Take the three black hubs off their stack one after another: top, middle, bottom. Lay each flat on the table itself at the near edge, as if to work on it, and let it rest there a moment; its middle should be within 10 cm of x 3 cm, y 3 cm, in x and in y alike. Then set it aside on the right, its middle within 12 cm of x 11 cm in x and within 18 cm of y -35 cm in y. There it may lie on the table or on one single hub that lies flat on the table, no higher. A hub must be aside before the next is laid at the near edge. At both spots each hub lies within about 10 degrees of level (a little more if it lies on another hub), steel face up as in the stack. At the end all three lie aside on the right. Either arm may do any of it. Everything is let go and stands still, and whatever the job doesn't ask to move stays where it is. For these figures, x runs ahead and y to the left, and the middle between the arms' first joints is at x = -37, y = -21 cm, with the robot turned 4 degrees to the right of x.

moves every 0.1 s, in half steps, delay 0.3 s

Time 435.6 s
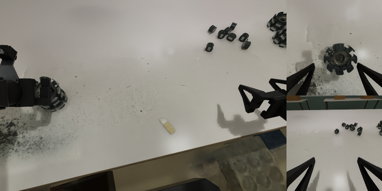C561 R581588309480538590598500522099e619597199 L421595305491585553600506507100e437565202

L517502509
L517504509e500500504
L517504509
L512502505
L506498503
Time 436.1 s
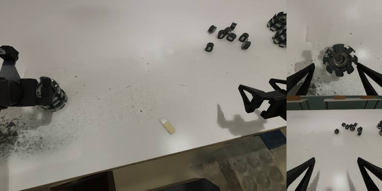C561 R581588309480538590598500522099e619597199 L421595306491585552600506507100e437565203

L504498504
L502498504
hold
hold
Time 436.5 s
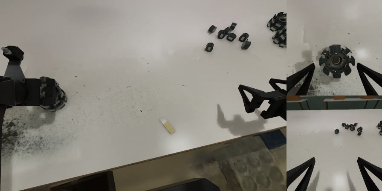C561 R581588309480538590598500522099e619597199 L423596306492585552600506506099e437565203

hold
hold
L500504502
L500508504
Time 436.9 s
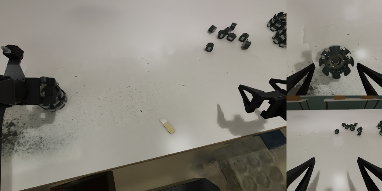C561 R581588309480538590598500522099e619597199 L423595307492585553600506506099e437565204

L501514508
L503518510
L503518510
L501514506
L500508504498502500471
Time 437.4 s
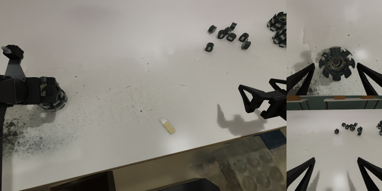C561 R581588309480538590598500522099e619597199 L423597308493584554600504507099e437565204

L500506502498502502471
L500504500500500502485
L500504500500500502487
L502504498498502502487
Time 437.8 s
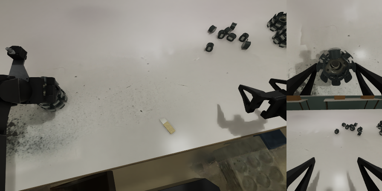C561 R581588309480538590598500522099e619597199 L423598309493584553600504506084e438565206

L502504498498502502487
L500496498
L498488498
L498474498
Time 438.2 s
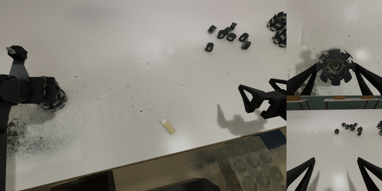C561 R581588309480538590598500522099e619597199 L423598309493584554600505506084e438565206

L498460500
L500446502
L503436506506500499490
L499448508508500501490
L493462507508500503490
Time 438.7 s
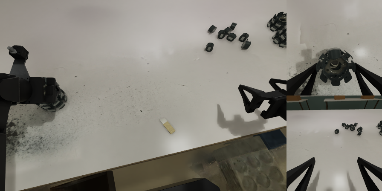C561 R581588309480538590598500522099e619597199 L424597308493587550600505505084e438565206

L488476503
L488478501
L488480501
L488480499
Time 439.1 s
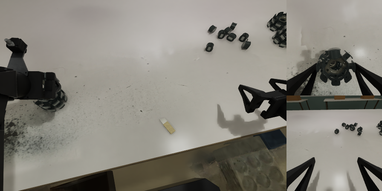C561 R581588309480538590598500522099e619597199 L426593309494586551600505504084e438564206

L486482499
L488484499
L492490501
L498494502
hold
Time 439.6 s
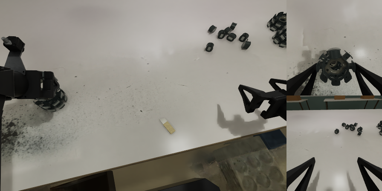C561 R581588309480538590598500522099e619597199 L425591308493585552600505505084e437564206

hold
hold
L513500493498502498490
L527500486496504498490
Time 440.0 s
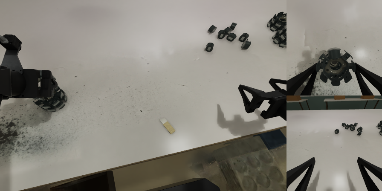C561 R581588309480538590598500522099e619597199 L424590309493585552600506505084e437564206

L548502478494508499490
L562512469492510499490
L571524466492512499490
L579526467492512497490e502514476
L582526469492512497490e500508480
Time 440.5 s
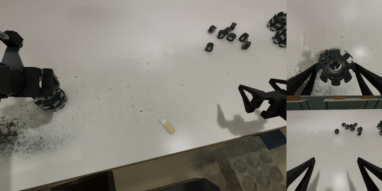C561 R581588309480538590598500522099e619597199 L430587306494586550600506502084e437565205

L581532465488516503490
L571536462488514501490
L575542463488514499490
L579542465490514497490e499504484
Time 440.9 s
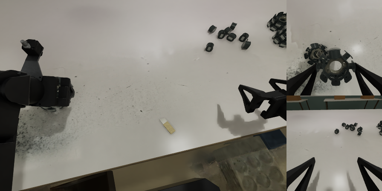C561 R581588309480538590598500522099e619597199 L442589300499588548600504496084e438567201

L583540467490514497490e495500488
L577542461488516503490
L567544458488512501490
L569548460488512499490e501504490
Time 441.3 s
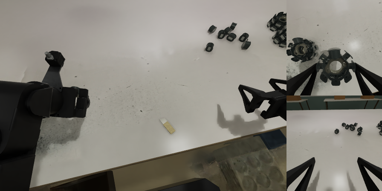C561 R581588309480538590598500522099e619597199 L453593296503590543599502490084e438569198

L571548466490512499490e498500496
L552540471490512501490
L530538477494506501490
L524542480494504499490
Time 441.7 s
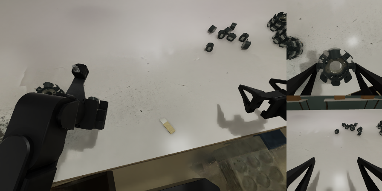C561 R581588309480538590598500522099e619597199 L467599289506593537598501482084e438569197

L528548475492504499490e494494497
L526542480492504499490e490488503
L516538481492506503490
L506522495
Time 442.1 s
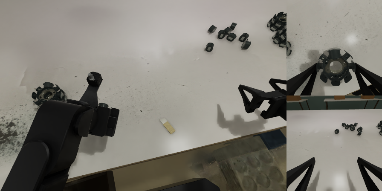C561 R581588309480538590598500522099e619597199 L471603288508592537598500481084e438569197

L503526494
L503528492e492490505
L503534490494500501490e491488507
L501534488492502503490
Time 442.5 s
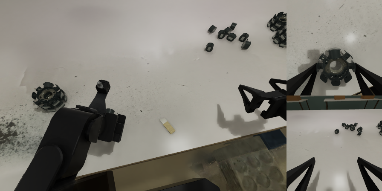C561 R581588309480538590598500522099e619597199 L473607286508593536598500478084e437567197

L499526494
L501520494
L503516494
L503516494
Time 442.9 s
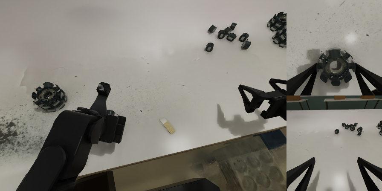C561 R581588309480538590598500522099e619597199 L473609286508593535598500478084e436566197

L503516494
L503516494496502500517
L504512496498502500517
L504508498498500500514
L504508496
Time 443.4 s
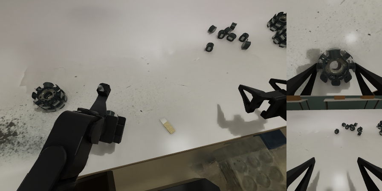C561 R581588309480538590598500522099e619597199 L472611286508593535598500478086e436566197

L504506496
L502504498
L502504498
hold
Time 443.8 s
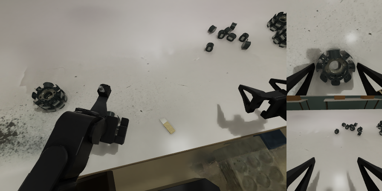C561 R581588309480538590598500522099e619597199 L473611286508594535598500478100e436566197

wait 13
L500500500500500500471
L500500500500500500471
L502500500500500500484
L500500500500500500487
L502498500500500500487
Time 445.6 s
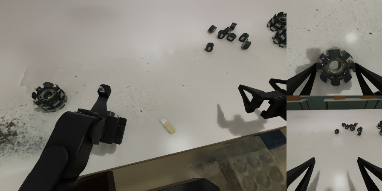C561 R581588309480538590598500522099e619597199 L473611285508594534598500478084e436566197

L500500500500500500487
L502494500
L502486500
L504474502
L505464506
L512454517e486476521
L516446527508502499490e487470531
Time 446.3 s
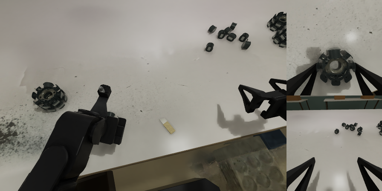C561 R581588309480538590598500522099e619597199 L473611284507595532598500479084e436566198

L508456521508504503490
L495474508
L490486503
L490486503
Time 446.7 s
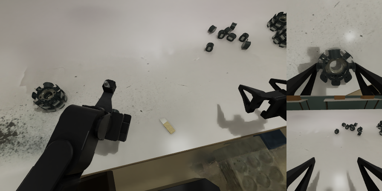C561 R581588309480538590598500522099e619597199 L477606287508594533597499478084e435564201

L490486503
L490486503
L492488503
L494492503
L498494504
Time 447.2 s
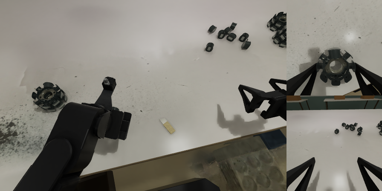C561 R581588309480538590598500522099e619597199 L476605286508594533597500478084e435563202

L498496502
L498496502
hold
hold
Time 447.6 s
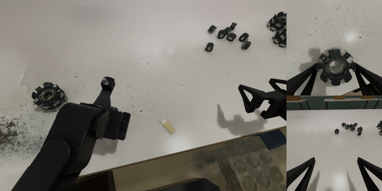C561 R581588309480538590598500522099e619597199 L476605286507594533597500478084e434563201

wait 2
L513500509
L526500518500504500490
L547498534500506498490
L568502542500508498490e530500564
L576506546500510498490e532498569
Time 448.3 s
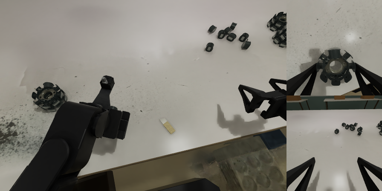C561 R581588309480538590598500522099e619597199 L475603288506594534598501478084e435562204

L570506544498510498490
L570508544498508498490
L570506544498508498490
L572508542498508498490
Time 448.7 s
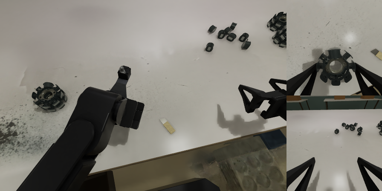C561 R581588309480538590598500522099e619597199 L486602295508594534596502472084e439562213

L570506544498508498490e542488565
L570506544498508500490e542482565
L568502544498508502490
L570506544500508500490
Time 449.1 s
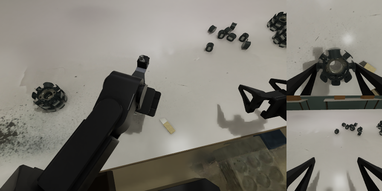C561 R581588309480538590598500522099e619597199 L497602303511594533595500468084e446562223

L572508544500508500490
L570508542498508500490
L572504544498508500490e555480555
L570502544498508500490e557474555
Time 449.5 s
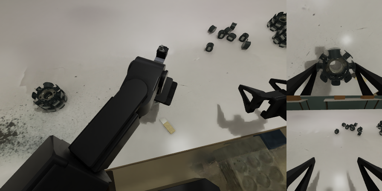C561 R581588309480538590598500522099e619597199 L510602312513594533593501462084e455559235

L568502544498508500490
L570510542498508498490
L567518536498508500490
L546516522
